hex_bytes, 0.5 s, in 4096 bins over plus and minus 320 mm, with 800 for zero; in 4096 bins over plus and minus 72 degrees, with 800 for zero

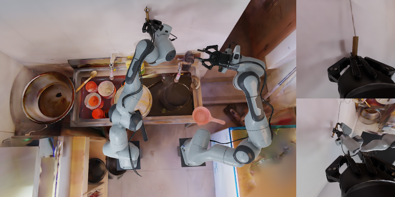R 220 1044 506, -96 4 29, -27 30 -92, 39. L -66 1119 786, -39 30 87, -92 -5 -39, 10. Camera 1794, -5 97 24, 100 6 0

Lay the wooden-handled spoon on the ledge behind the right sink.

8028008028008008008C2802801802808804800B6B
